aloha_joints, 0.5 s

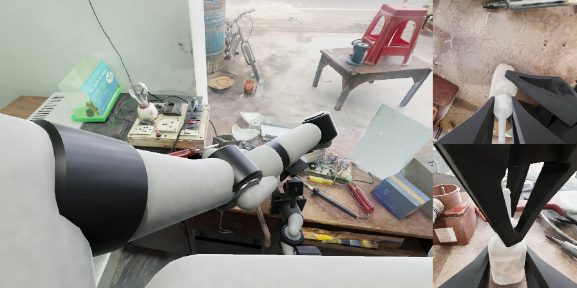R joints 40 7 -3 -112 -6 -11 -6, 476 -145 39, 99 10 -13, 10 -99 -1, 32. L joints -26 -33 -43 -48 -36 86 -43, 481 -145 75, 0 0 -100, -81 -59 0, 16. Torso joints 707. Base. Camera 64 61 639, 71 0 -71, 1 -100 1
[-0.452, -0.580, -0.749, -0.831, -0.622, 1.503, -0.755, 0.18, 0.694, 0.127, -0.053, -1.951, -0.108, -0.187, -0.106, 0.36, 0.707, 0.000, 0.000, 0.000]

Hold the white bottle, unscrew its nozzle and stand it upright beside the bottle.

[-0.585, -0.524, -0.807, -0.890, -0.251, 1.561, -0.583, 0.10, 0.694, 0.127, -0.051, -1.951, -0.108, -0.187, -0.106, 0.30, 0.707, 0.000, 0.000, 0.001]
